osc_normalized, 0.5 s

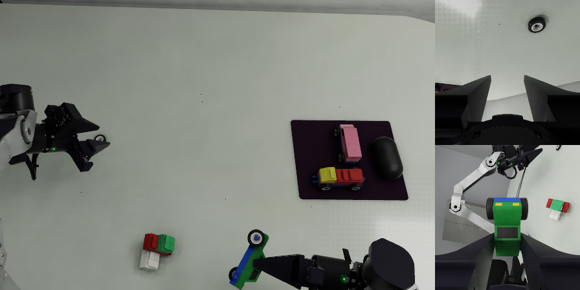R 160 -52 209, 14 99 -9, 23 -12 -96, 31. L 436 288 100, 45 -54 -72, 79 62 3, 46. Camera 23 16 885, 46 2 -89, 5 -100 1

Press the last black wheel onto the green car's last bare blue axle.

[0.000, 0.000, 0.000, 0.000, 0.000, 0.000, 0.62, 0.037, 0.242, -0.189, -0.018, 0.041, 0.114, -0.06]
